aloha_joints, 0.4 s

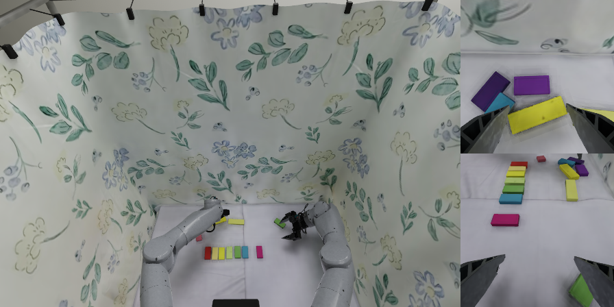R joints -20 -55 -20 -26 61 -27 77, 494 -237 86, 1 71 -71, 100 -1 0, 78. L joints 20 -70 3 -56 -124 32 46, 596 103 63, 41 1 -91, 3 -100 1, 66. Camera -40 -7 1254, 68 2 -73, 0 -100 -3
[0.341, -1.224, 0.059, -0.985, -2.170, 0.559, 0.811, 0.84, -0.346, -0.966, -0.342, -0.448, 1.067, -0.467, 1.340, 0.99]

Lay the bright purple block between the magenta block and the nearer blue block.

[0.342, -1.231, 0.063, -0.946, -2.152, 0.562, 0.777, 0.85, -0.346, -0.966, -0.342, -0.448, 1.067, -0.467, 1.340, 1.00]
